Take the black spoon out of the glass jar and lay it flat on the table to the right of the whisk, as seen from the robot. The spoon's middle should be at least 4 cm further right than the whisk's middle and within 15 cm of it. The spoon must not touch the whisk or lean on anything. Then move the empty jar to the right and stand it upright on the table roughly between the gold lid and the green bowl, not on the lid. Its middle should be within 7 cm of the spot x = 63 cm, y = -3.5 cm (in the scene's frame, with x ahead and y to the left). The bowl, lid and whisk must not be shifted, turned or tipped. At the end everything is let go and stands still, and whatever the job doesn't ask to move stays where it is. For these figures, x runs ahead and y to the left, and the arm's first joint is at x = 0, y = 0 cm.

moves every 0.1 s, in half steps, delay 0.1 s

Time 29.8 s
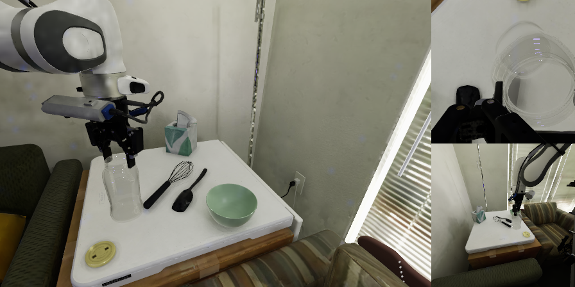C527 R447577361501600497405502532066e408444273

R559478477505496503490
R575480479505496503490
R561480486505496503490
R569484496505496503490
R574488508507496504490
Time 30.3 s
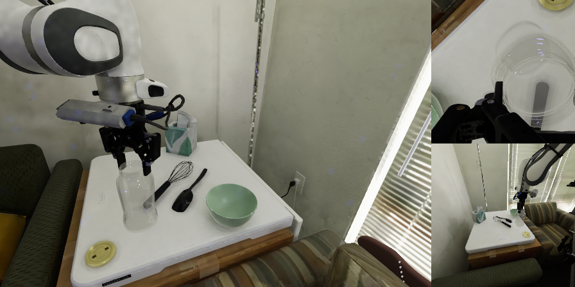C527 R459576355502600497405502532066e411444271

R581494516507496504490
R566498518505498503490
R557514520505498505490
R544524523503496505490
R535526525503496505490
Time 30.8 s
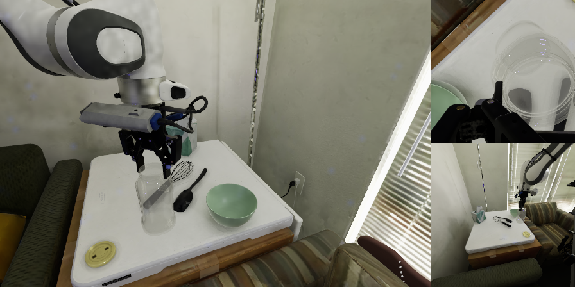C527 R469578354502600498405502532066e415446272

R529526526505496505490
R525524525505496503490
R521514524505496503490
R517512523505498503490
R515510522505498503490
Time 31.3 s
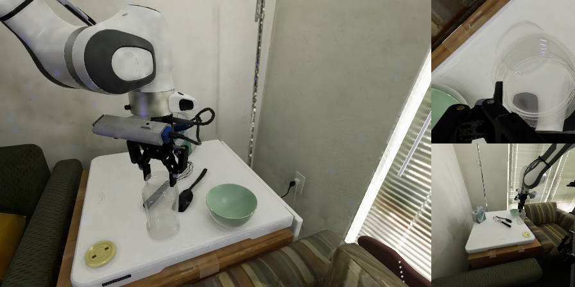C527 R471583354501600498405502532066e418449274

R515504522506498501490
R515506522506498501490
R514506520506498501490
R514506520505496503490
R514506520505496503490
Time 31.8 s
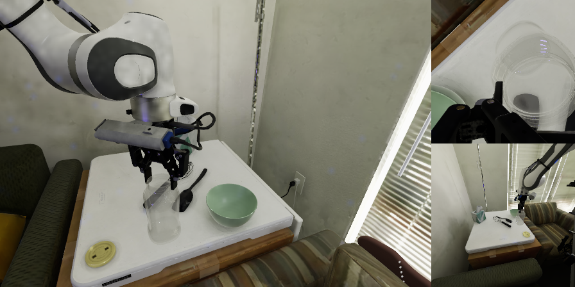C527 R471585354501600498405501532066e418450275

R514506520506496501490
R514504520506498501490
R514502520
R514500520
R512500519
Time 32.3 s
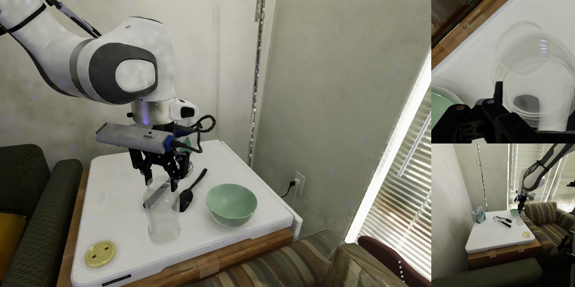C527 R471586354501600498405501531066e419451276

R512500519
R512500519
R510500517
R509500513
R504500507
hold
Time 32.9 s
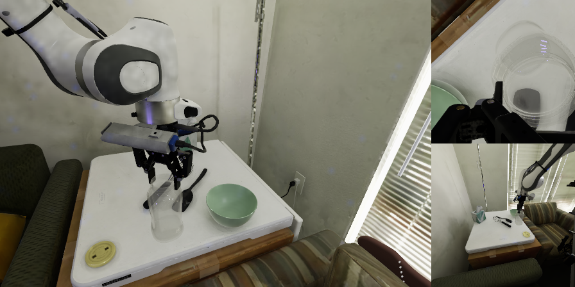C527 R473586357500600500405500531066e420452277

hold
R497498497
R497498497
R497498497
R497498497
R497498497
R497498497
R497498497
R497498497
R497498497500500502522
R497498497500500502522
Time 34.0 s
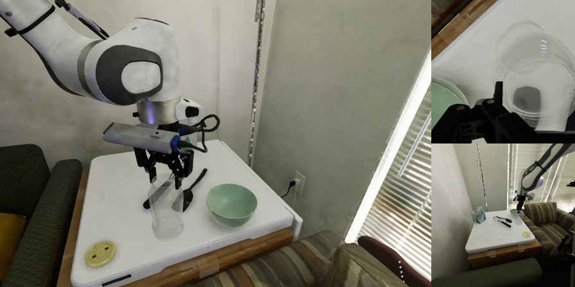C527 R473586357500600501405500531069e420452277

R497498495498500500522
R499498496498500500515
R499500496498500500506
R497500495
R497500495
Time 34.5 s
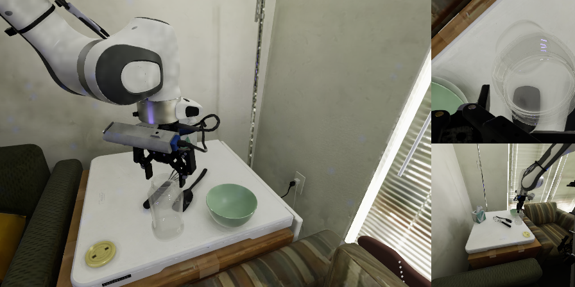C527 R473586357500600501405500531088e420452277

R497500495
R497500495
R499500496
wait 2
R500474498
R500450498
R500418500
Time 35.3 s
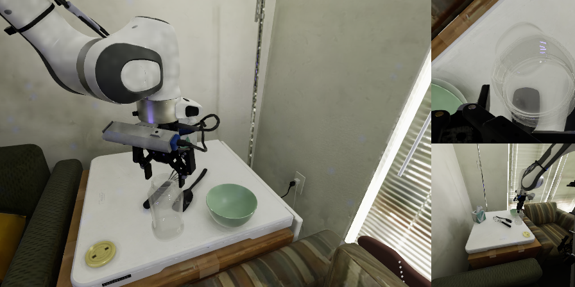C527 R473583357500600500405500531088e418450275

R500394500
R498398500
R498410501
R498446501
R497476503
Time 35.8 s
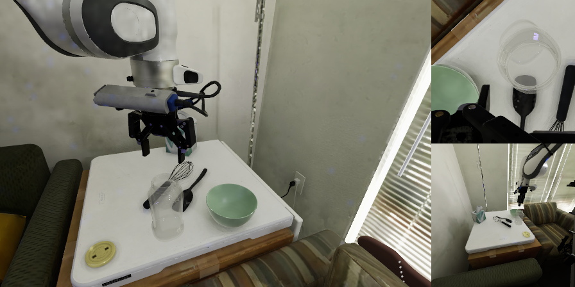C527 R473566356502600499405502530088e414445270

R499500504
R499508504
R499510506
R499510506
R499510506
R499508506
R501506506
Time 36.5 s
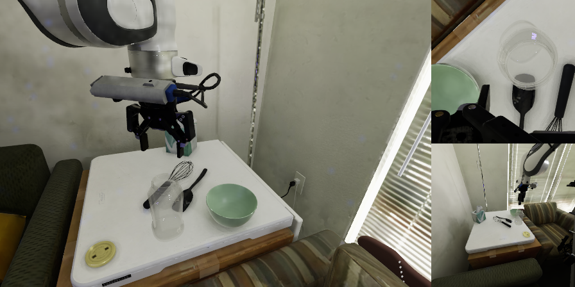C527 R472566356501600499405501531088e413444269

R502504507
R504502507
R504500507
R504500507
R504498507
R504500507
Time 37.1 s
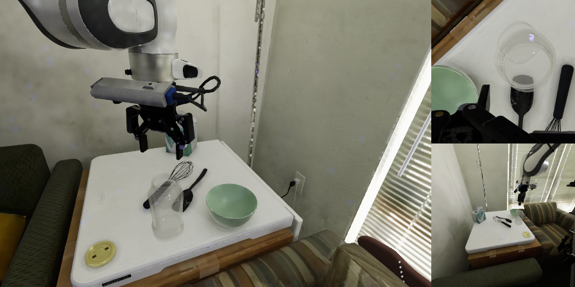C527 R472566356500600499405500531088e414444269

R505500505
R503502503
hold
hold
hold
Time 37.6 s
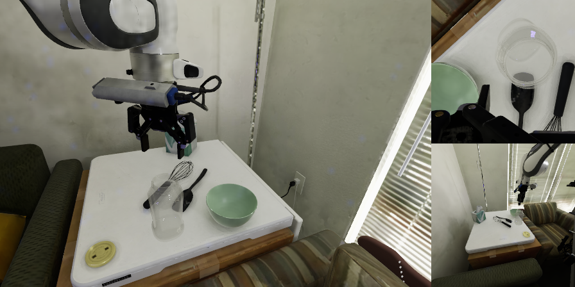C527 R473566357500600500405500531088e414444270

hold
hold
hold
hold
hold
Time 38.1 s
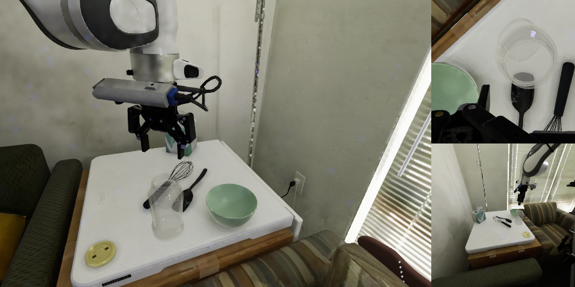C527 R473566357500600500405500531088e414444270

done
